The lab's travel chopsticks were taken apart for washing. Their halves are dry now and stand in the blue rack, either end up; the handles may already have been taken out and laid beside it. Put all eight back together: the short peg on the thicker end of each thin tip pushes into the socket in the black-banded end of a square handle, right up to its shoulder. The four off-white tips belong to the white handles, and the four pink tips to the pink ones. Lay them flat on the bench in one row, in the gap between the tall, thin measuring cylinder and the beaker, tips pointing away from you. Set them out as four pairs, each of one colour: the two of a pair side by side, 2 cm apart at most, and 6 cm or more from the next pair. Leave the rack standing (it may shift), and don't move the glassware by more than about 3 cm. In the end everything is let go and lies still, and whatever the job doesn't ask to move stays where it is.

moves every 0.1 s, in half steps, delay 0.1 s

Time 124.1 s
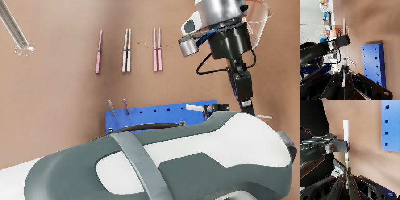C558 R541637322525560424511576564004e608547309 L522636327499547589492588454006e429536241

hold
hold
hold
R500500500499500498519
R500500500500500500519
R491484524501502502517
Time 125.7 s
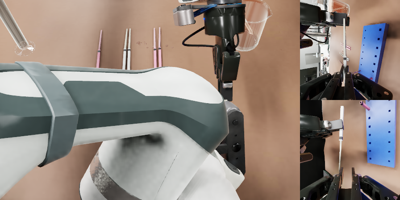C558 R530635333502572431498569572023e614543308 L499635328486559580514581443006e416523247

R476512506508506515500 L422500505486480491494
R489506499505504509500 L449496502492488494494
R489504502505504512500 L454500508492488494494
R483508505508504515500 L445506516491484492494
R480510504509506516500 L428504524486480491494
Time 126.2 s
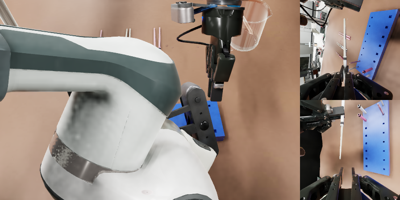C558 R525638334490576436494564577023e616540307 L483635331479566572529574440006e408518252

R490506501505502509500 L452500515491488492494
R487506503504504510500 L459506517492488494494
R481508506506504513500 L453512525491484492494
R477512507509506516500 L437512540486480491494
R489506499505504509500 L457504527491488492494
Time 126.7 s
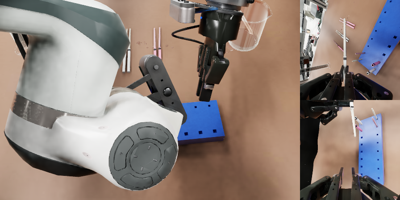C558 R519640336478578441489558581023e619539306 L469637339475575561544565439006e401514257

R487504501504504510500 L465506520492488494494
R483506505506504513500 L461512529491484492494
R480512507509506516500 L443514547486480491494
R489508502506502510500 L461508534491488492494
R487504503506502510500 L467506523492488494494
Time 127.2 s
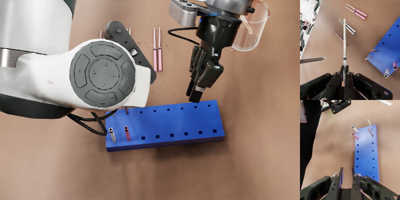C558 R515642337468578447487552584023e622538306 L457638348473581551557557440006e396512263

R483506505506504513500 L464510529491484492494
R478512506506506516500 L444514549486480491494
R489510502504504510500 L464510535491490492494
R486506505505504512500 L469510525492490494494e492500518
R480506504506504513500 L464512529491484492494
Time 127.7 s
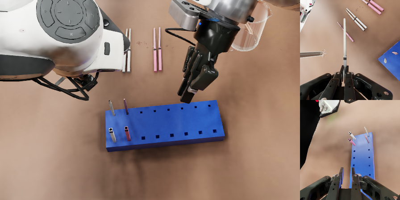C558 R510644339458577452484546587023e624538306 L448640356472586542567549444006e394512267

R477512504508506515500 L444512552486480491494
R487510503504504510500 L467508535491488492494
R487506503505504512500 L480516528492488494494
R484506506508504515500 L476524540491484492494
R476512506509506516500 L459528560486480491494
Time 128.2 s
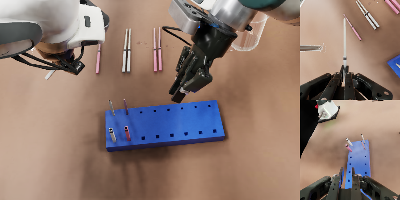C558 R505645341447574459483538591023e626540308 L437644366473592529579538452006e395514272

R486512502504504510500 L475518538491488492494
R486508505504504510500 L495526531492490494494
R483506507506504513500 L498538540491484492494
R478510506509506516500 L482550561486480491494
R487510501505504512500 L492530542491488492494
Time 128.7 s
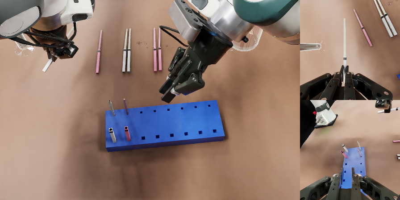C558 R500647342438570465483531593023e628543310 L432651377476596518587529461006e403519279

R486508505505504512500 L507528532491488492494
R480508507508504515500 L509538535488482489494
R476514506509506516500 L502552551486480491494
R474520504510506520500 L501552547484476488494
R471518510511508522500 L513544533481474485494
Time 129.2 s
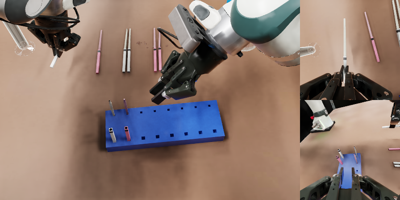C558 R494650344428564473483522596023e631551315 L431662387483598505595518474006e409529291

R481514506506506516500 L507526523488484489494
R486520502508504515500 L503526516489482491494
R480518504512506519500 L511528504485474486494
R486520502508506515500 L505524509488484489494
R492528497506504513500 L498522510492490494494
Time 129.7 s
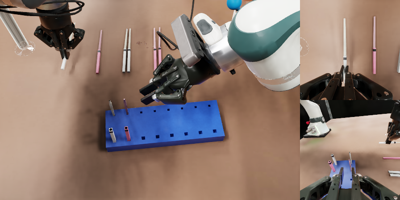C558 R488656345416551483487511599023e635567321 L431671393495599489600504493006e410537302

R493514504506502513500 L512512495492488494494
R490520501506504516500 L506516498492488494494
R495522497505502509500 L497512505496494495494
R494510500505502506500 L501510502
R494506500505502506500 L507508499
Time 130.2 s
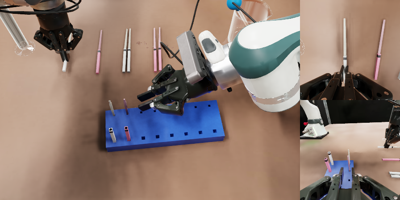C558 R486659346411544488488505599023e640583323 L432673392500599484600500500006e409540306

R495516497505504509500 L503512500
R499524496504504510500 L501514502
R497516497504502510500 L501512502
R499508498502500506500 L503508503
R499504498 L503504503500500500514
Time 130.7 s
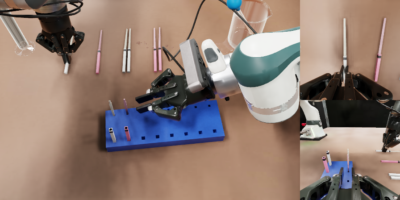C558 R485662346407537491491501600023e641592323 L432675392500599484600501500006e409541306

L503502503500500500507
R500504497 L503502500500500500506e494500505
R502506496 Le493498504
R500504497
hold
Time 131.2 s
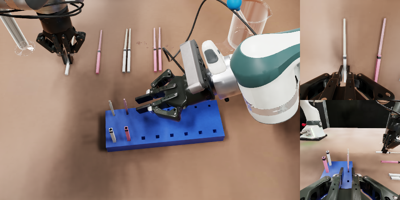C558 R485662345408537491491501600023e642593323 L432676392500599484600500500013e409541307

hold
hold
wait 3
L502466490
L504434480
L510438454
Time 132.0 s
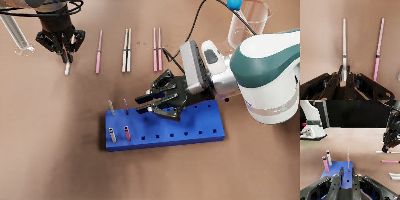C558 R485662345408537491491501600023e642593323 L433672391500599484600500500013e408539306

L513472436
L514500429
L510496460
L507484459
L510486448
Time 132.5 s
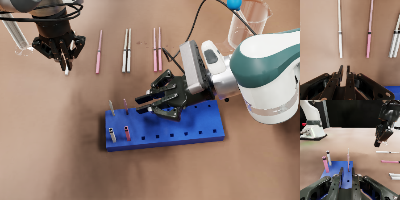C558 R485662345408537491491501600023e642593323 L436664377500599484600500500013e405529295

L519488427
L514492456
L505492461
L507490451
L520484429
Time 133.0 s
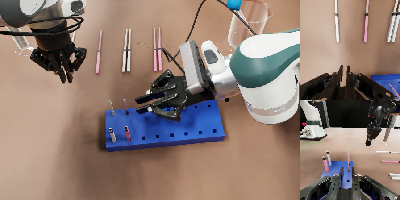C558 R485662345408537491491501600023e642593323 L440661362499599484600501500013e402522288

L513488454
L505492461
L509492452
L520486429
L513490454
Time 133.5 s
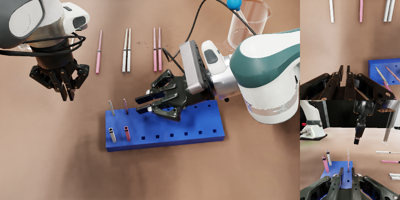C558 R485662345408537491491501600023e642593323 L445658346500599484600500500013e397517280

L509492462
L516492451
L524488436
L520490450516498500500
L515494468530498500500
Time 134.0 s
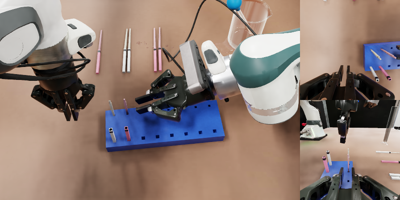C558 R485662345408537491491501600023e642593323 L449656334499599487600501501013e391512273

L519496464538498501509
L522496465540498502509
L521496476541498504507
L524496476541498501500
L528496478541498501500
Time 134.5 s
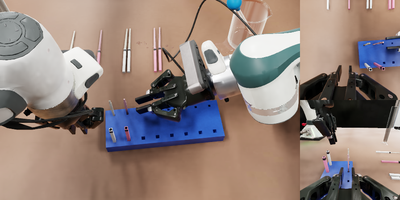C558 R485662345408537491491501600023e642593323 L455655325498597522600502502022e386510267

L531498478541498501500
L535498480541498501500
L539502484541498501500
L540504488540496502500
L543504489540498502500
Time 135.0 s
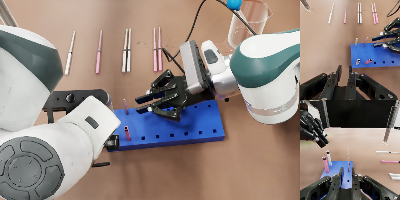C558 R485662345408537491491501600023e642593323 L463654320495583555600502505022e393511263

L545502490540498502500
L542504490540498500500
L542504490538498501500
L542506487540498502500e575540476
L542510490540498502500e581550477
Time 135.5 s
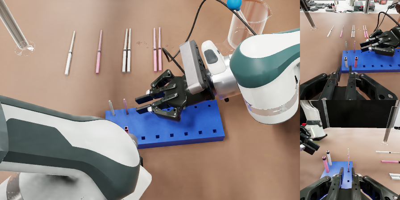C558 R485662345408537491491501600023e642593323 L473654317493558581600502507022e409519256

L544516493538498501500
L526514499521498500500
L515516502520500501500
L504516510521498500500
L509526508525500502500
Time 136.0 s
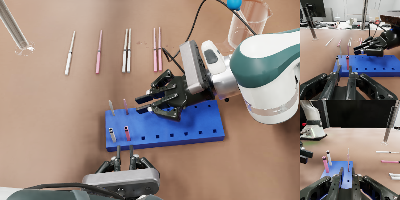C558 R485662345408537491491501600023e642593323 L479657317492538592600501509022e423528251

L510522496514500501500
L505508503510498499500
L501504510508498501500
L498516507513500502500
L501522502514500501500e529544466
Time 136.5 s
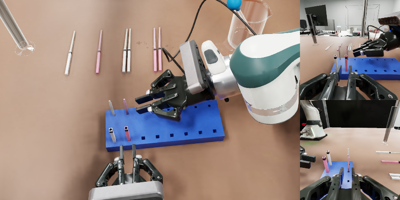C558 R485662345408537491491501600023e642593323 L480662318491524597600501509022e431538247

L503514503514500501500e524542463
L504510505511498501500
L500508503506498500500
L500504503
hold
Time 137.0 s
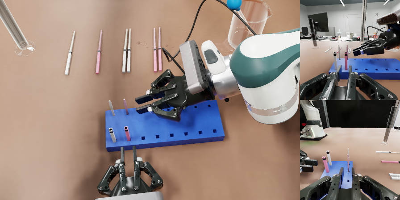C558 R485662345408537491491501600023e641593323 L480664319491515598600500509022e436545242

hold
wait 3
R487506501 L499504514
R474510501 L497506527
R469514501 L498508534
R473514503 L500506527
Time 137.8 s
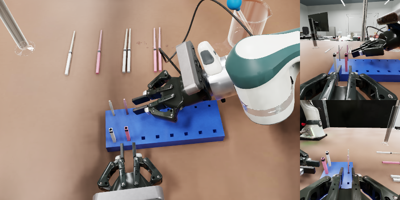C558 R481663345408537491491501600023e639594323 L479665323490516598599501510022e436545243

R483510502 L500504516
R486506502 L501502513e502506487
R486506499 L500504516e502508485
R484508500 L502504514
R486508502 L499504511
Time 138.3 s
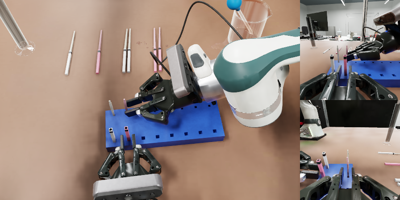C558 R478665345408538491491500600023e634595324 L479665327490516598600501510022e436546243

R489506502 L501502510
R496504501500500500478 L502502506502502499478
R498502501500502500478 L504502502502502499478
R500502500500502500480 L503502500500502500481
R499502498500500500490 L501500502500500500491e500504482
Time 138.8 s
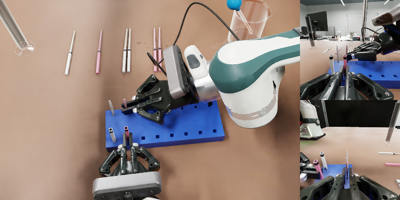C558 R476666345408538492491500600004e633596324 L479665328491516598600500509006e437547242

L501500502500500500494e500504482
L502500499500500500494
L500500500500502500494
hold
hold
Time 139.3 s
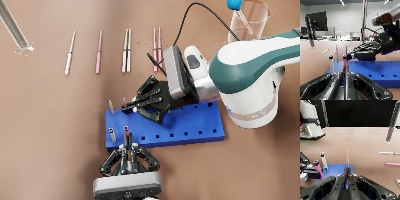C558 R476666345408538492491500600004e633596324 L479665328491516598600500509006e437547241

hold
hold
R500476500 L500474500
R500452500 L500450500
R507420496495496491496 L502434499499504511494
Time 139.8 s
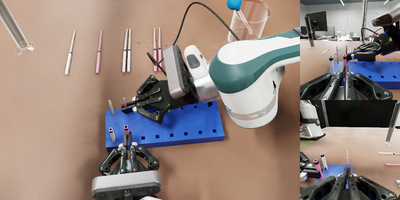C558 R476664345408538492491500600004e633593323 L479663328491516598600500509006e435545241

R517408493490494480496 L502438499496508522494
R543438486487492474496 L504458499496508525494
R564474479489492475496 L511468501497508524494
R580502472489492478496 L518474503496510522494
R579492475489492478496 L523480501494510524494
